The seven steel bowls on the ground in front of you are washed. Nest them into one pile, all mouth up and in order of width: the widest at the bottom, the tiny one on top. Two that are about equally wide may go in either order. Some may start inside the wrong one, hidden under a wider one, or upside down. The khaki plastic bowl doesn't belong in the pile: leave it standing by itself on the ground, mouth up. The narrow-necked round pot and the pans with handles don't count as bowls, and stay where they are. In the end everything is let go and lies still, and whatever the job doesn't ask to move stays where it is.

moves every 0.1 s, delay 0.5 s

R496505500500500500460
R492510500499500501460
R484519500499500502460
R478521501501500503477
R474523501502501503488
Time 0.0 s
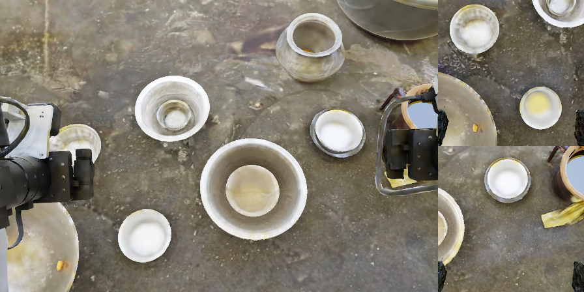C565 R578636308497587548600499508094 L441639300501589546600496506094

R474523503504502503500
R474523505504502503500
R475524506504503504500
R475523507504503504500
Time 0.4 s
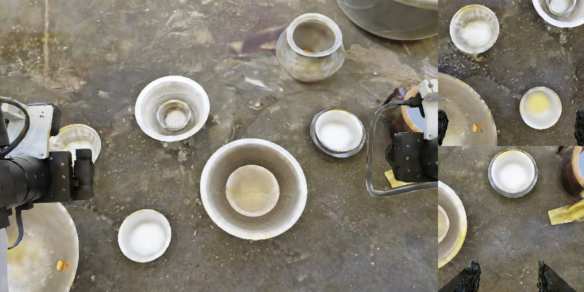C565 R574642308494590544600502509039 L441639300501589546600496506094

R474524507504504504500
R474523507504504504500
R474523508505504504500
R474523508505504505500
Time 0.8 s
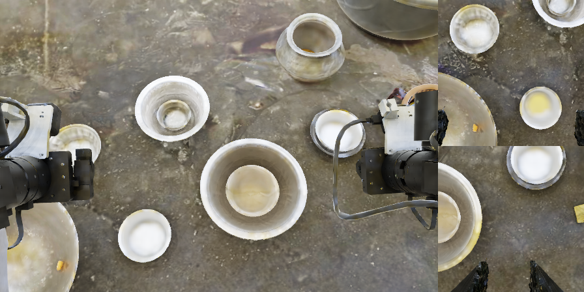C565 R565653307490591541599505512033 L441639300501589546600496506094

R474523508505503505500
R473522509505503505500
R473523509504503505500
R474522511504503505500
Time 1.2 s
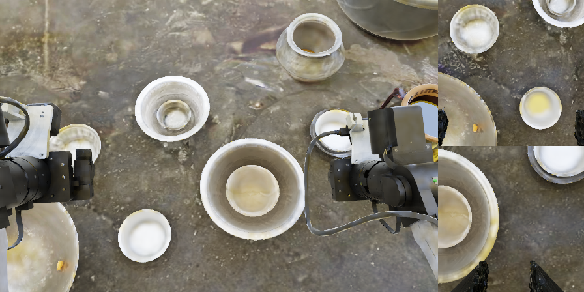C565 R556665307487592538599509512033 L441639300501589546600496506094

R476521512504503505500
R483513512504504503500
R485510512504503503500
R486508512504503503500
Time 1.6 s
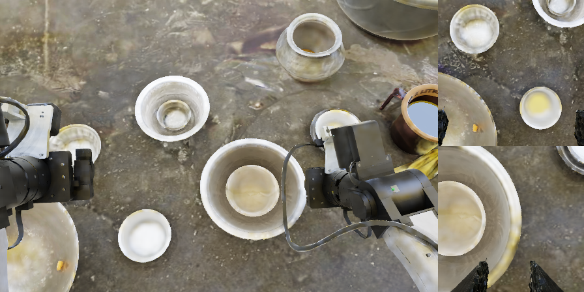C565 R548675307483591538598513513033 L441639300501589546600496506094

R487510509503502502500
R489510506502502502500
R490507506502502502500
R491507506502502501500
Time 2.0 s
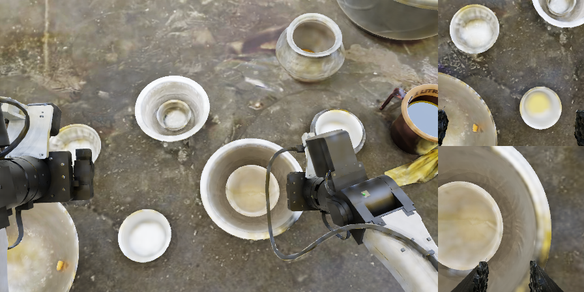C565 R541682308480590539598517512033 L441639300501589546600496506094

R494507502
R497508499499501499500
R499508496
R499506497498501499500
